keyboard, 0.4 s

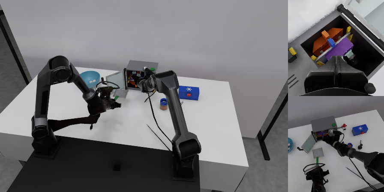R -33 782 1054, -23 47 85, -74 -65 16, 0. L -184 783 862, 11 59 80, -99 -3 16, 20. Camera 888, 0 65 76, 100 0 0

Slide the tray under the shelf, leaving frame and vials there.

R> d17 r13 s16 L> a41 s21 q2 j1 x20
